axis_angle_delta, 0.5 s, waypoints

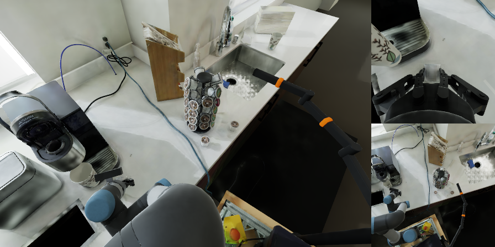R 510 -18 43, 40 -30 -86, -60 -80 0, 36. Camera 151 1 817, 33 -47 -82, -81 -58 0

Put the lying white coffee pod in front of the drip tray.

position: -0.3 0.0 -0.8; rotation: 0.25 0.97 -0.07 0.3; gripper: 0.0
